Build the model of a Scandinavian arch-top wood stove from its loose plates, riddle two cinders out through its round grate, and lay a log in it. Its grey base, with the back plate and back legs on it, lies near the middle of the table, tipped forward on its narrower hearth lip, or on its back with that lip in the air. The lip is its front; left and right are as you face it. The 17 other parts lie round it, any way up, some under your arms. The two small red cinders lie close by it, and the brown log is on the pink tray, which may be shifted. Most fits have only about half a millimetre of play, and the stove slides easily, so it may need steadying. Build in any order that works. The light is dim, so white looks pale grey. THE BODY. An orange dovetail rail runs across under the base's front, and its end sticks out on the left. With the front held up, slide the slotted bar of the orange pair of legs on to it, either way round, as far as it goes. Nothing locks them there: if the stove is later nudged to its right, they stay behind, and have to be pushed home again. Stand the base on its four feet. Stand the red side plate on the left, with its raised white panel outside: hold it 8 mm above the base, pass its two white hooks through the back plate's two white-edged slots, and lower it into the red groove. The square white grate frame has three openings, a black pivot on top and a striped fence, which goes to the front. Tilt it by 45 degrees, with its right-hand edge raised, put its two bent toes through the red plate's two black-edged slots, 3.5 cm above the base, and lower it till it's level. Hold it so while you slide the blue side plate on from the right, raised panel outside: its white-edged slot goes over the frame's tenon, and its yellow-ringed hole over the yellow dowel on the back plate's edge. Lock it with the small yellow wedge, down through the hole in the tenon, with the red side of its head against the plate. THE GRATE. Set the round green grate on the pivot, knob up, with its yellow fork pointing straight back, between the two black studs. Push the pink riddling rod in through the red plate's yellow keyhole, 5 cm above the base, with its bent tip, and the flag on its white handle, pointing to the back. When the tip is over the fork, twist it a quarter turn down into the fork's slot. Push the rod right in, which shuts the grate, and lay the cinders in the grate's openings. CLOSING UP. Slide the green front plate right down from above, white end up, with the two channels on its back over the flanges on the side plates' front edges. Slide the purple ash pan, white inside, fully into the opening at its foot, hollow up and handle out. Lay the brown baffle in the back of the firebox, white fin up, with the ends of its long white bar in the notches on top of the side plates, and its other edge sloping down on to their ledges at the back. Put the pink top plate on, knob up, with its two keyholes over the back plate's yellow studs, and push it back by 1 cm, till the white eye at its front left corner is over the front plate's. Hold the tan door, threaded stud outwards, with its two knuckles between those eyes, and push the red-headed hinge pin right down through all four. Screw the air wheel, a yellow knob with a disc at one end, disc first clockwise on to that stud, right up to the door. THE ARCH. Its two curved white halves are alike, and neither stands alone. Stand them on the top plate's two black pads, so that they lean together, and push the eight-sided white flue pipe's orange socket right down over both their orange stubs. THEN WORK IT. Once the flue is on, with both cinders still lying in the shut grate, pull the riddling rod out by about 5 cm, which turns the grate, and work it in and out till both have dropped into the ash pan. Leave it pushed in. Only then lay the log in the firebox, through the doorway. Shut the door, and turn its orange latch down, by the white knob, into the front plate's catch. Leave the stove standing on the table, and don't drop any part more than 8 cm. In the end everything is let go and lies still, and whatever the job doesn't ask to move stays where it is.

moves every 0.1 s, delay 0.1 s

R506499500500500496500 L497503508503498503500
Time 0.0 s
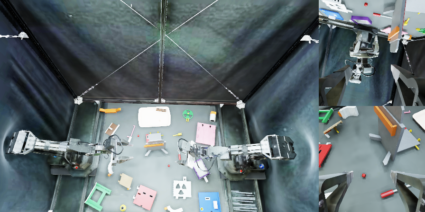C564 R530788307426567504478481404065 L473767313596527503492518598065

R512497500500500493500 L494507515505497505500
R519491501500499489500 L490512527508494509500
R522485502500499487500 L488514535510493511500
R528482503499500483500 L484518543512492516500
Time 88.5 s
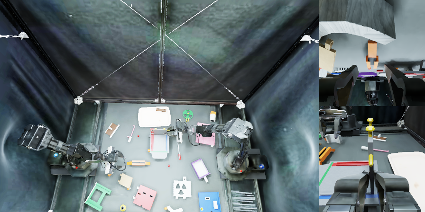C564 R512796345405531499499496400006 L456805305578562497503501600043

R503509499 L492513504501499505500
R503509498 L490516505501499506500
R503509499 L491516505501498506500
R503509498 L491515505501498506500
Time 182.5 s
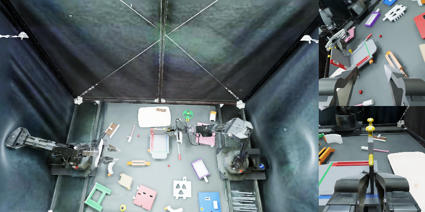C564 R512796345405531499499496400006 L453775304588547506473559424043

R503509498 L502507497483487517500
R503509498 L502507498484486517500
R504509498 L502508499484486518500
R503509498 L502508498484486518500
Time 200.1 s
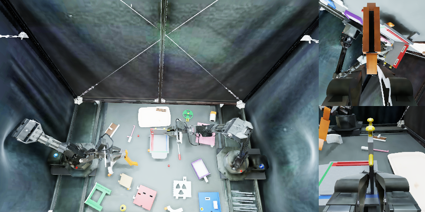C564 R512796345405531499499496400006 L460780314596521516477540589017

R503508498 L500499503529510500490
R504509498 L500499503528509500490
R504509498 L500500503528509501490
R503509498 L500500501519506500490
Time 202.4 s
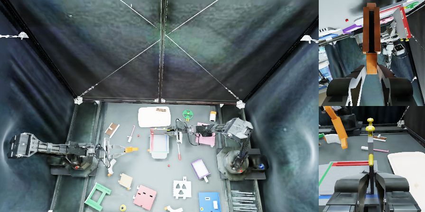C564 R512796345405531499499496400006 L461777317599516504503460591017

R504509498 L499502501527509504490
R504509498 L500500501526509504490
R503508498 L501498504526508503490
R504509498 L502497503526509503490
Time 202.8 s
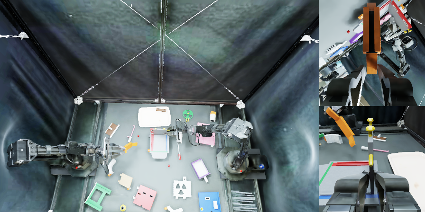C564 R512796345405531499499496400006 L460778317598522500515434573017

R503509498 L502496503526510503490
R504509498 L502497505526510504490
R504509498 L502497505526510504490
R504509498 L502496505526511504490
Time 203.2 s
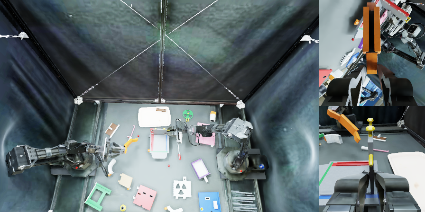C564 R512796345405531499499496400006 L460778317596528495527416547017

R503509498 L502496504526512505490
R503509497 L502496506525512505490
R503509497 L502497505525512505490
R504509498 L502497506524512505490
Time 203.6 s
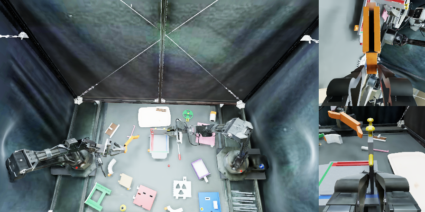C564 R512796345405531499499496400006 L460779316592538490539409515017

R504509498 L502497505524513506490
R503509497 L502497506524513506490
R504509498 L502496506523514505490
R503509498 L502497506523514506490
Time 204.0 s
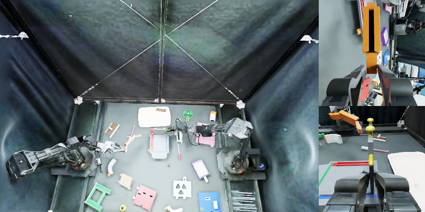C564 R512796345405531499499496400006 L460780315586549486546413482017

R503509497 L502497507522514506490
R504509498 L502497506522515506490
R504509498 L503497505522516506490
R504509498 L503497503521517506490
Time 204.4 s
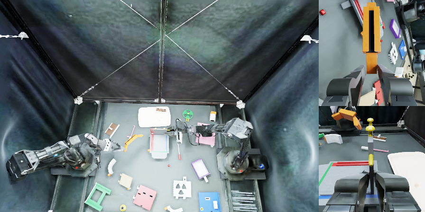C564 R512796345405531499499496400006 L459781317578560485548426452017

R504509498 L503498503522517506490
R503509497 L503497503521517505490
R504509498 L504497504521518505490
R503509498 L505496505521518505490
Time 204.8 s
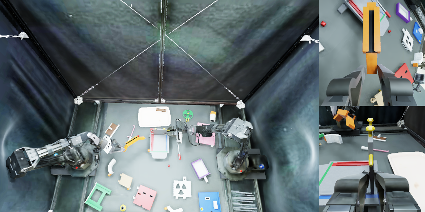C564 R512796345405531499499496400006 L458783316569571486541445427017

R504509498 L504497503521518505490
R504509498 L504497502521518505490
R504509498 L505497503521518504490
R504509498 L506496504521518504490
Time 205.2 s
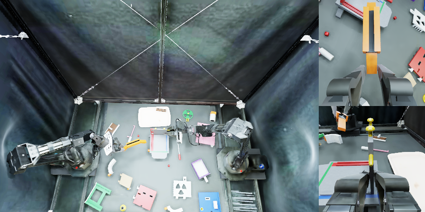C564 R512796345405531499499496400006 L457785316560579489529465411017

R504510498 L506497504521518504490
R504509498 L506496503521519503490
R503508498 L506496503521519503490
R504509498 L505508506516514502490
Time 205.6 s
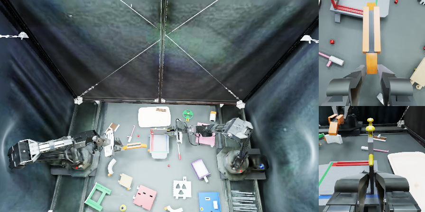C564 R512796345405531499499496400006 L456787317551586497506493400017

R504509498 L505520509510510500490
R504509498 L504540508505505499490
R503509498 L502556507
R503509498 L502549505
